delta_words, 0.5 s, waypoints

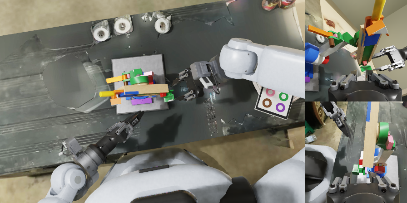R 70 1214 228, -52 85 -13, -27 -2 96, 42. L -40 1218 160, 69 24 69, 49 -86 -18, 21. Camera 1500, 0 99 16, 100 0 0

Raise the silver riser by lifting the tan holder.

R right 10 up 6 away 6 cw 1 tipright 1 open 1 L right 1 down 1 tipaway 0 close 1
